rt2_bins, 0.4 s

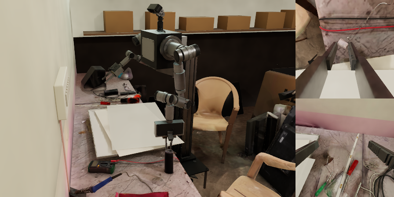R 398 -407 241, 78 -1 -62, 0 -100 2, 92. L 260 515 61, 1 0 -100, 98 -21 1, 20. Base. Camera 859 1668 843, -36 -87 -34, -93 38 0

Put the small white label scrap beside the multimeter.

0 128 128 128 128 128 128 0 184 106 163 133 124 74 255 128 128 128
